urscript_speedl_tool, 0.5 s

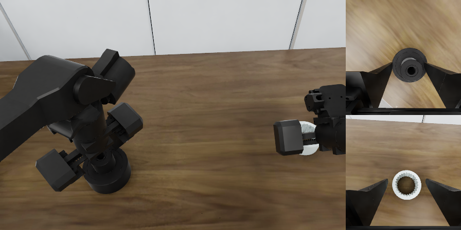R 247 489 344, -6 76 64, 100 0 9, 86. L -179 468 283, -18 97 16, 71 1 70, 71. Camera 534, -5 77 63, 100 7 0

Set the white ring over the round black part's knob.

speedl(in_tool([-0.012, -0.002, 0.015, 0.00, 0.00, 0.00]), a=5) # right
rq_move(0) # right
speedl(in_tool([0.022, -0.013, 0.007, 0.03, -0.53, -0.48]), a=5) # left
rq_move(42) # left
